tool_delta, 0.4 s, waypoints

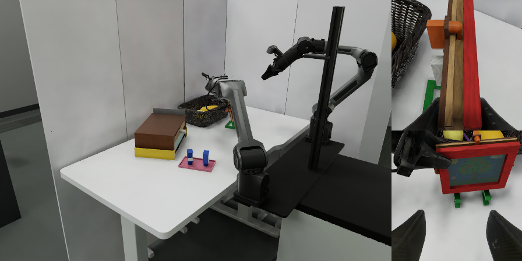R 326 341 1477, -63 70 34, 47 0 88, 50. L 172 479 1535, 44 53 72, 90 -25 -36, 26. Camera 636, 0 38 92, 100 -1 0

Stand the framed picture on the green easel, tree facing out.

R500500500500500500499 L486501509499498499474
